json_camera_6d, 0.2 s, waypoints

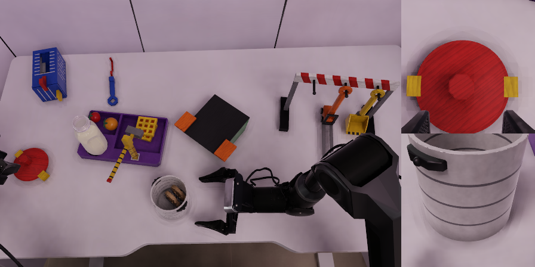R 6 159 819, -92 10 39, 9 -89 45, 99. L -456 68 822, 28 10 96, 78 55 -28, 44. Camera 850, -3 -44 -90
{"right": {"position": [0.006, 0.159, 0.819], "rotation": [-0.391, -0.445, -0.806, 0.094, -0.890, 0.446], "gripper": 0.099}, "left": {"position": [-0.456, 0.068, 0.822], "rotation": [0.555, -0.828, -0.073, 0.784, 0.551, -0.285], "gripper": 0.044}}

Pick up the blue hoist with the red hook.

{"right": {"position": [0.006, 0.159, 0.820], "rotation": [-0.391, -0.445, -0.806, 0.094, -0.890, 0.446], "gripper": 0.100}, "left": {"position": [-0.450, 0.056, 0.821], "rotation": [0.541, -0.839, -0.059, 0.795, 0.533, -0.292], "gripper": 0.045}}
